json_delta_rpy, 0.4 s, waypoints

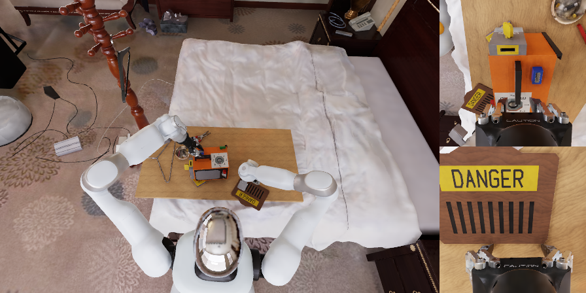R 510 -165 120, 31 -15 -94, 45 89 0, 88. L 529 121 352, 8 -49 -87, 99 17 0, 43. Camera -92 1 1411, 54 3 -84, 8 -100 2

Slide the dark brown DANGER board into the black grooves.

{"right": {"position": {"x": 3.0, "y": -0.6, "z": 9.2}, "rotation": {"roll": -0.2, "pitch": 0.5, "yaw": 0.2}, "grip": 0.86}, "left": {"position": {"x": -1.9, "y": -2.7, "z": 1.1}, "rotation": {"roll": -1.3, "pitch": 0.5, "yaw": 0.9}}}
